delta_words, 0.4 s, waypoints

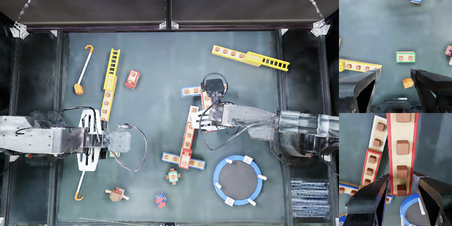R 127 739 56, -4 100 3, 99 3 12, 30. L -189 649 -3, 17 99 0, -1 1 -100, 43. Camera 853, -1 99 11, 100 1 0

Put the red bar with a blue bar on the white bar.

R left 34 down 31 away 28 tipnear 1 cw 15 tipright 2 close 30 L right 0 tipaway 0 open 1
